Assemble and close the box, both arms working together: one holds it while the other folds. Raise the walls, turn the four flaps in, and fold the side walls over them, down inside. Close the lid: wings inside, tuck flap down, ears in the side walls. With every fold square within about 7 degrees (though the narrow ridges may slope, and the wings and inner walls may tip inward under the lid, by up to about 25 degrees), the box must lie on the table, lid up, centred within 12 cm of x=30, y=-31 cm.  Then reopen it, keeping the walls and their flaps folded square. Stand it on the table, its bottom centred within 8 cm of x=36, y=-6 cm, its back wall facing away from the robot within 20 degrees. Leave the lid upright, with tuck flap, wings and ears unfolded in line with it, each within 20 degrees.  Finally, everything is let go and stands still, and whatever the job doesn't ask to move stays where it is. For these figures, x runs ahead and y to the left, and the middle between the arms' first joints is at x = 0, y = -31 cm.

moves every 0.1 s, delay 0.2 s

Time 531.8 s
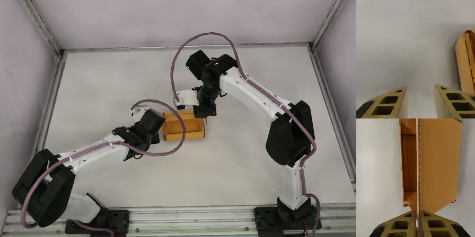C561 R507703364474597497489500599001 L461719359493578562599498514023

R499498500 L501500499504500501500
R500498501 L503499499509500502500
R500498501 L503499499514501502495
R500498501 L501500499517500503495
R499498500 L499499501519498503495
R499498500 L500495504520498503495
R500498501 L501493505521498503495
R500498501 L500491505522498503495
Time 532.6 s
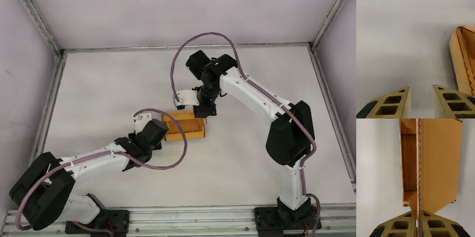C561 R507703364474597497489500599001 L463720357494570571599498510017

R500498501 L500491505522498503495
R499498500 L499492504522498503500
R500498501 L508496501517498503495
R500498501 L516502497511497503495
R500498501 L514504497507497503500
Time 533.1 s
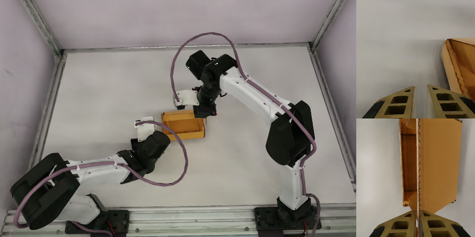C561 R507703364474597497489500599001 L465718357495554584600497508008

R499498500 L513502500505496502500
R499498500 L512498504505495500500
R500498501 L514500504504495500500
L510503502503496501500
L505505501502496503500
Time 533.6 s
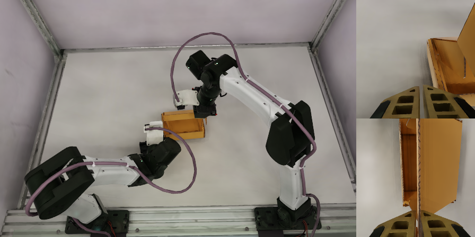C561 R507703364474597497489500599001 L472719356495548588600498507000

R499498500 L503506501502496504500
L504505501502496504500
R500498501 L504506500501497504500
L502507500501497505500
L501508501501497505500
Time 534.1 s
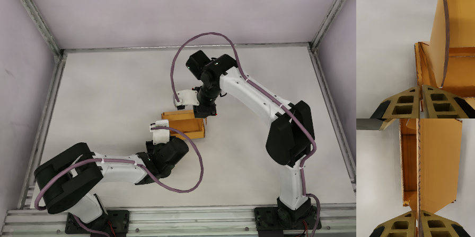C561 R507703364474597497489500599001 L477718357496547588600495508000

L499508500501497505500
L497507500501497505500
L496506499501497505500
L496506499501497505500
L496507499501497505500
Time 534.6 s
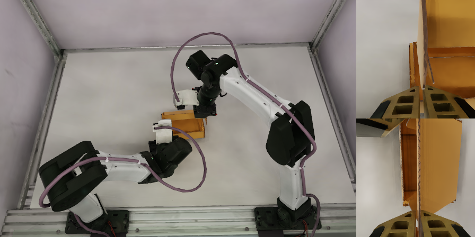C561 R507703364474597497489500599001 L479718357496547588600495508000

L495507499501497505500
L496506499501498504500
L497503500501498503500
L498501500
hold
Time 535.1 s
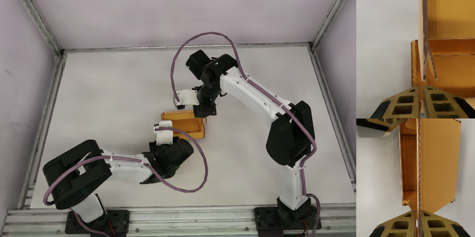C561 R507703364474597498489500599001 L479720357492546588600498510000

hold
hold
hold
L500504501
L499508502
L499512502
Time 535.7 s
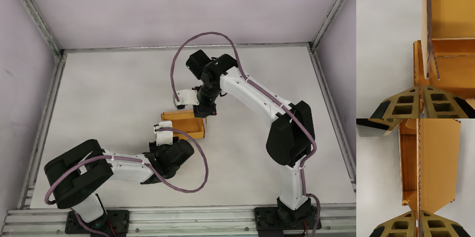C561 R507703364474597498489500599001 L478720357491545589599500511000

L500512502
R498501499 L499512502
R495501499 L498512501
R496498501501500500500 L496512500
R496496503502500501500 L495511499
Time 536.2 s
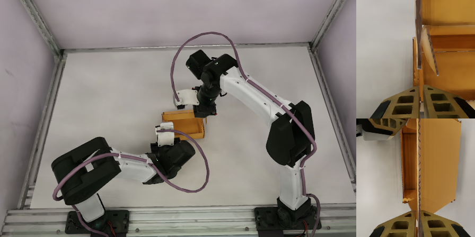C561 R507703364474597498490500599001 L479723358491545589599499511000

R496494506503499501500 L493511498497501501500
R496492508504499501500 L493511497497501502500
R495490512505499501500 L493511497497501502500
R495491514504499501500 L494511496497502502500
R495494517504499501500 L494511497497502502500
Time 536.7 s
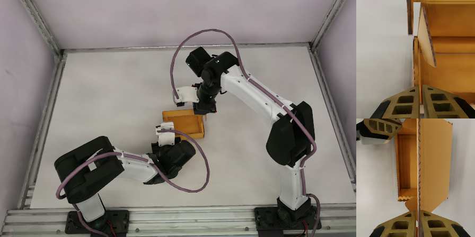C561 R507700367474597502491495599001 L480723358491543590599497511000

R495498518503498501500 L496510496497502502500
R496506519501498499500 L497509497497502502500
R496511522501498498500 L497508497496502503500
R497516525500498498500 L497508497496502503500
R498518525501498498500 L498507498497501503500
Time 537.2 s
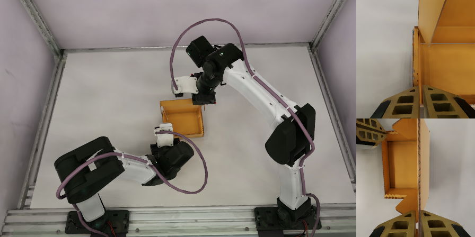C561 R505691372471595511491486599001 L479723358492543590599496511000

R498519520500498498500 L497507498497501503500
R498521518500498497500 L498507498497501502500
R498521519499498497500 L498506498497501502500
R498521519500498497500 L498506498497501502500
R499522517499499497500 L498506498497501502500
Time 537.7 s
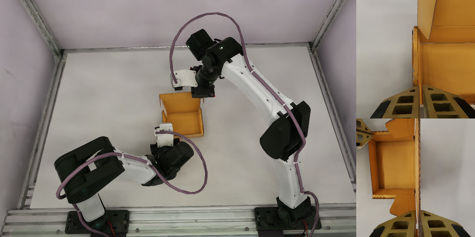C561 R505689377470594514491483598001 L479723358492543590599496511000

R499522515499499497500 L498506498497501502500
R499522517499499497500 L498506498497501502500
R499523518 L498506498497501502500
R499523518 L498506498497501502500
R500523515498500497500 L498506498497501502500
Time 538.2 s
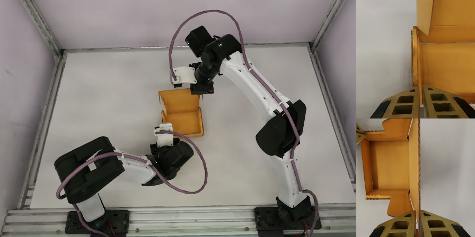C561 R504689381470594515490481598001 L479724358492543590599496511000

R500523512498500497500 L498506498497501502500
R500523509498500497500 L498506498497501502500
R500523509498500497500 L499506497497501502500
R500523509498500497500 L499506498497501502500
R500523509498500497500 L499506498497501502500
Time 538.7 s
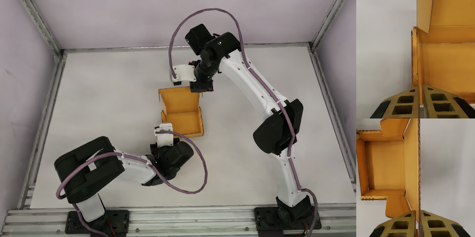C561 R504690382470594515490481598001 L479724358492543590599497511000

R500522509498500497500 L499506497497501502500
R501518507 L500506496497501501500
R502511504 L502506495497502501500
R503503502 L502506496497502501500
R502502500 L502505496
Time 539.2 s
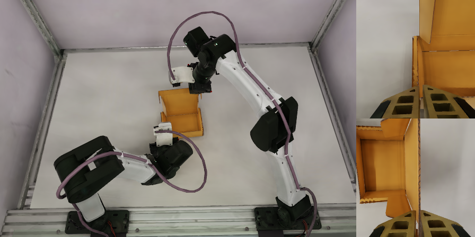C561 R503695384472595514490483598001 L478724359491543590599497512000

R502501499 L501505497
R502501499 L501505497
R501501499 L501505497
R501501499 L502505496
R501501499 L502505496
R501501499 L502505497
R501501499 L501505497
R501501499 L501505497
L502505496
L502505496
L501500498
L499494499
L500488498
L501481498
L502464501494502497520
L504441507493501492520
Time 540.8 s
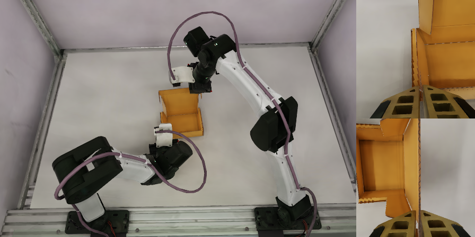C561 R503695385472595514489483598001 L477725357491547588600501509000

L509431517493500488521
L511436521494500488509
L508451519492501492513
L506457517492502494508
L507448524494502493509
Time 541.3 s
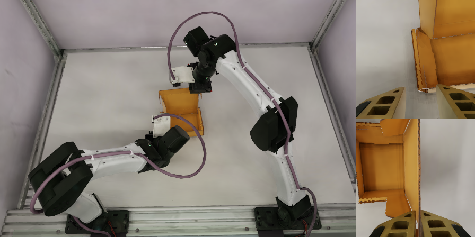C561 R503695385472595514489482598001 L476719356494565576600504504027

L508440530496502492505
L509447531501502492500
L509460527505501494500
L508474522507501496500
L509475521509500496500
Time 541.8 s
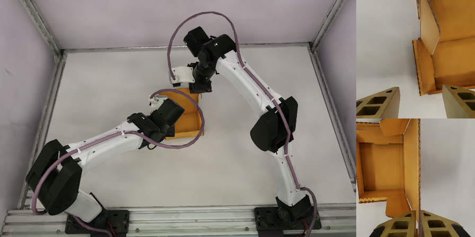C561 R503695385472595514489482598001 L475710361498580559600502501040

L510467527513499494500
L512463532515498493500
L512462534516498493500
L511463532516497493500
L511463529516498493500
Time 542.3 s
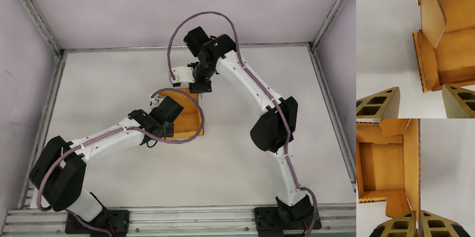C561 R503695385472595514489482598001 L474713361497584554600504498040

L512461528517498493500
L512461528517497492500
L512461528517497492500
L512461528517497492500
L511464526516497493500
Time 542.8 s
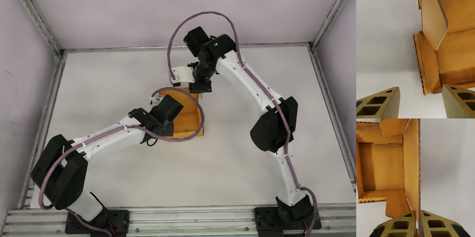C561 R503695385472595514489482598001 L474713362497584553600505498040

L507471522514497494500
L504478516511497496500
L502484510508498497500
L502487506506499497500
L502490503504500498500
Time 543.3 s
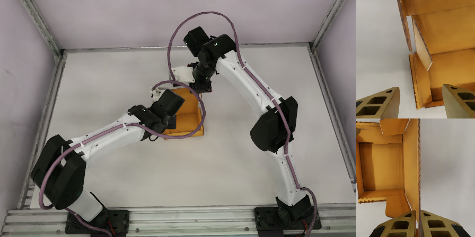C561 R503695385472595514489482598001 L477706368499579562600501500040

L502494501
hold
L501502498
L501502498
L501502498
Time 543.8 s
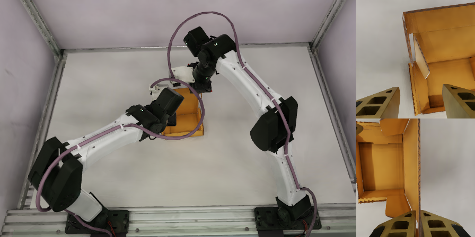C561 R503695385472595514489482598001 L477703369500575566600499501040

L501502498
L501502499
L500502499
L500502499
L500502499
L500502499
L498502506497499500500
L496501512497498499500
L496502513496498500500
L497510512495500501500
L499517509493501502500
L500519507493502502500
L501517506494501502500
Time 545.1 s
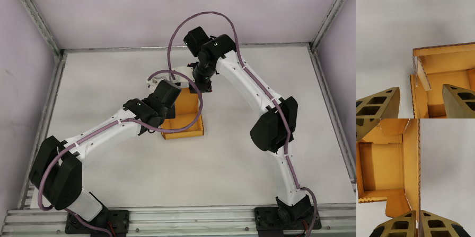C561 R503695385472595514489482598001 L476699374500574568600496503040

L501516505494501501500
L502515506495501501500
L501515507495501501500
L500515507495501501500
L501515505495501501500
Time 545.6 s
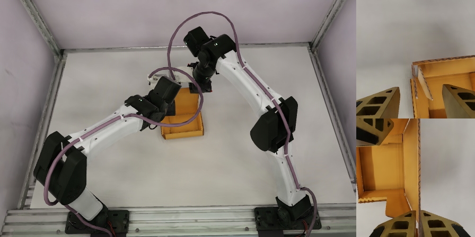C561 R503695385472595514489482598001 L476700377500575567600497503040

L501514503495501501500
L502514501495502500500
L501514500495501500500
L501515500495501500500
L501514500495501501500
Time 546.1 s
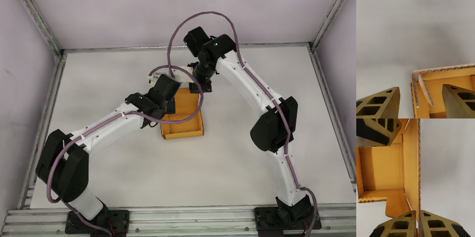C561 R504695385472595514489482598001 L476700379500575566600498503040

L501513500496501501500
L501508499
L500503499
hold
hold
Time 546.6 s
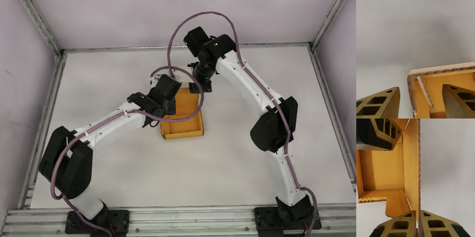C561 R504695385472595514489482598001 L477703379500577564600498502040

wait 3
L500500501500500500495
L500500501500501500495
L500499501500504499495
L501499501501506499495
L502499501501509499495
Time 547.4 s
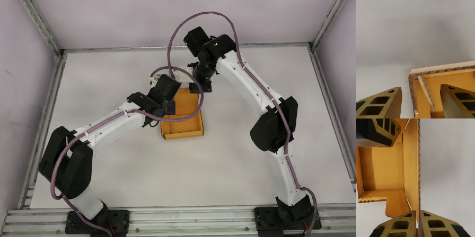C561 R504695385472595514489482598001 L476704379500578563600498502035

L504498500502512498495
L504497499502516497495
L504497497502519496495
L503492496504522495495
L504487496505524494495
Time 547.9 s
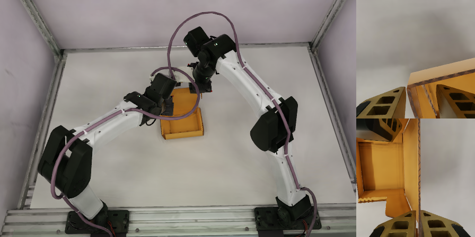C561 R504695385472595514489482598001 L476706379506580560600499490027

L504486497506525494495
L506487497506526494495
L506489496505526494495
L506489495505526494495
L506488495505526493495
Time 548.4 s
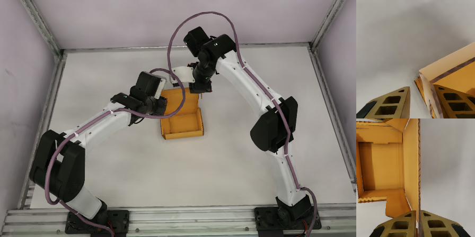C561 R504695385472595514489482598001 L473707379523580555594497466018

L506488494506527493495
L506488494505527493500
L506489493505527494500
L507491493504527494500
L507492492503527494500
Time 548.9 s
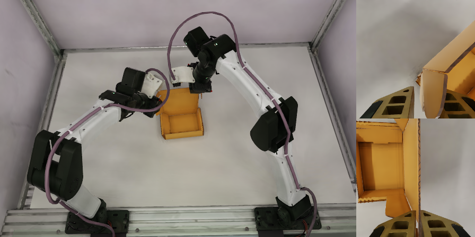C561 R504695385472595514489482598001 L472706379540578547582493443011

L507494493502527494500
L507497494501527495500
L507499492500527495500
L506499491499527495500
L506499489499527495500
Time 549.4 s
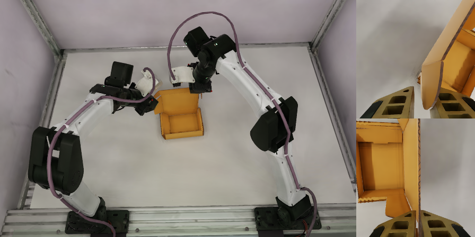C561 R504695385472595514489482598001 L471705380554575537563493423011

L505499489498527494500
L505500487498527494500
L505500486497527494500
L505499485496526494500
L506498484496526494500
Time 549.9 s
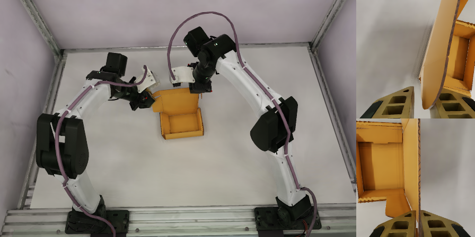C561 R504695385472595514489482598001 L470705382564574521539493408011

L505498484495525493500
L504499482494525493500
L505499485494520494500
L505499486494514494500
L506498488494510494500
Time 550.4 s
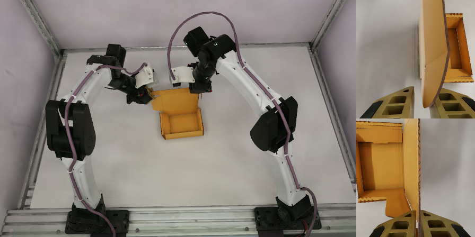C561 R504695385472595514489482598001 L470704384568573505513494401011

L506497491495507494500
L506498495495505494500
L505499495495505495500
L505499494494503495500
L505499491493502495500
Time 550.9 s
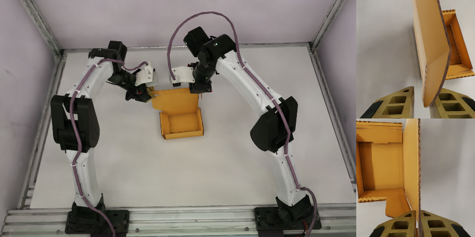C561 R504695385472595514489482598001 L470704385569572497500496400011

L505499489493501495500
L505499489493501495500
L505499490493501495500
L505499490493501495500
L504499491494500496500
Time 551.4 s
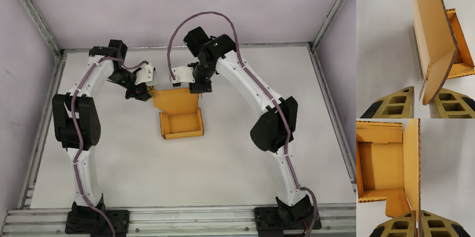C561 R504695385472595514489482598001 L470704386569572496498496400011

L503499494496500497500
L502499496
L501500497
L500501498
L499502499
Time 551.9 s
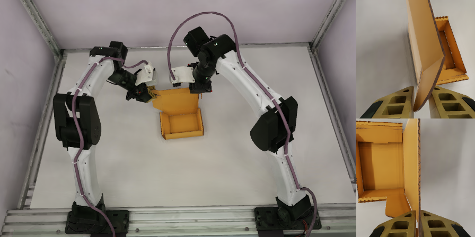C561 R504695385472595514489482598001 L471703384572569492497491400011

L499502499
L499502499
L499502499
L499502499
L499502499
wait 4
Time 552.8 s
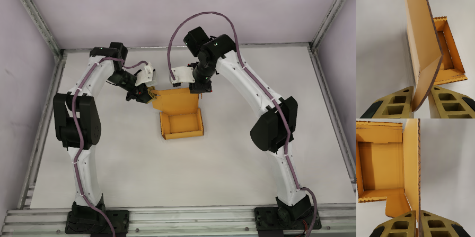C561 R504695385472595514489482598001 L471704383572568491497490401011

L499500499502495501500
L498499498503490502500
L498495499504486502500
L499482508509483502500
L500477513512483502500
L501480514511483502500
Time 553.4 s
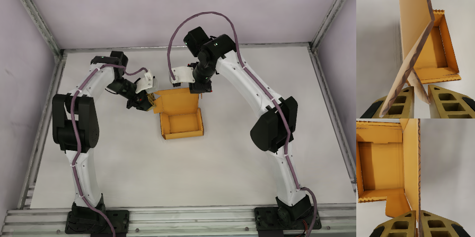C561 R504695385472595514489482598001 L471709378572569492505483402011

L502484514509484503500
L502486514508484503500
L502485514509488503500
L503484513509493502500
L504483513510496502500
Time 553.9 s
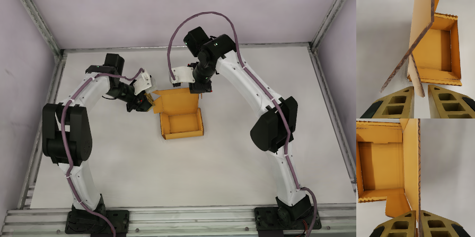C561 R504695385472595514489482598001 L469708378571570506524484404011

L504484511509498502500
L504484509509499502500
L505484508509499502500
L504485507508500501500
L502489506506500500500
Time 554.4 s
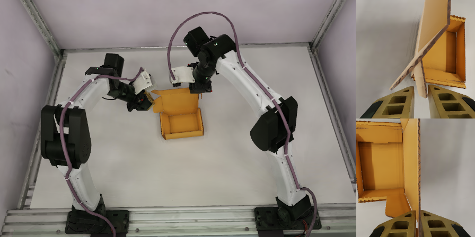C561 R504695385472595514489482598001 L469708380570571510529485405011

L500495504503500500500
L500500503
hold
hold
hold
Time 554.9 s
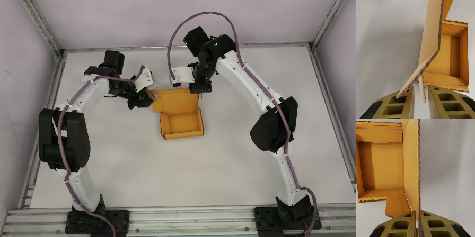C561 R504695385472595514489482598001 L470704381569571515529492405011

hold
L500501502500503500500
L500502502499506499500
L499502506499510499513
L498507506497513499513
L499513502494514499512
L498515497493514498505
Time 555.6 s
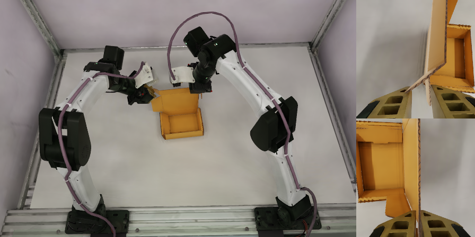C561 R504695385472595514489482598001 L470701385569570516524498403019

L500511493492510497500
L502508492493506497500
L504507491493504497500
L506507492493503496500
L507506493493502496500
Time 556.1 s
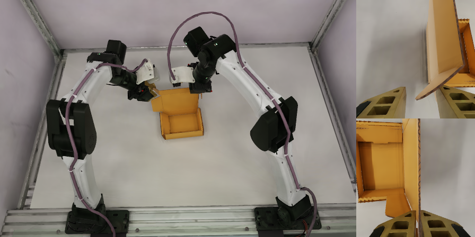C561 R504695385472595514489482598001 L471702387569572508514498401027

L508506494493502497500
L507507494493502497500
L507507494493502497500
L506509493492502497500
L505510493492501497500
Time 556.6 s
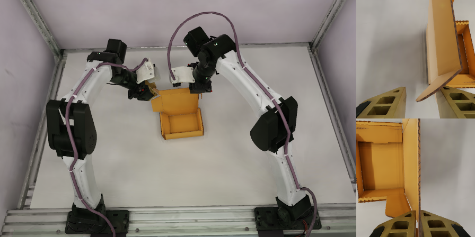C561 R504695385472595514489482598001 L471701387570571509513499401027

L505510493492501497500
L505510493492501497500
L504510493493501497500
L503506494495501498500
L502501496
L501500498
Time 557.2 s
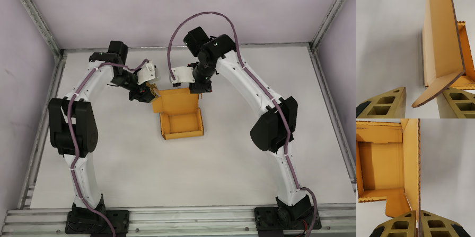C561 R504695385472595514489482598001 L472703386571570504512494401027

hold
hold
hold
hold
L499501498
